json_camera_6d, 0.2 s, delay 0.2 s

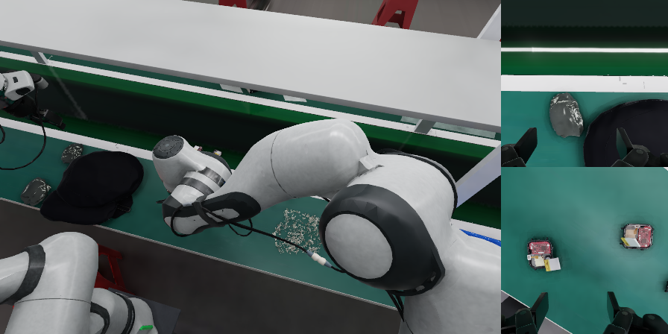R -171 156 867, 1 57 82, 94 -29 18, 69. L -681 -144 938, 9 33 94, 97 21 -16, 89. Camera 869, 0 -58 -81
{"right": {"position": [-0.171, 0.156, 0.867], "rotation": [-0.343, -0.772, 0.536, 0.939, -0.290, 0.184], "gripper": 0.069}, "left": {"position": [-0.681, -0.144, 0.938], "rotation": [0.247, -0.923, 0.296, 0.965, 0.207, -0.160], "gripper": 0.089}}

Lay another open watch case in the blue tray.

{"right": {"position": [-0.220, 0.150, 0.893], "rotation": [-0.359, -0.756, 0.547, 0.933, -0.289, 0.214], "gripper": 0.070}, "left": {"position": [-0.680, -0.143, 0.935], "rotation": [0.249, -0.921, 0.299, 0.965, 0.210, -0.155], "gripper": 0.090}}
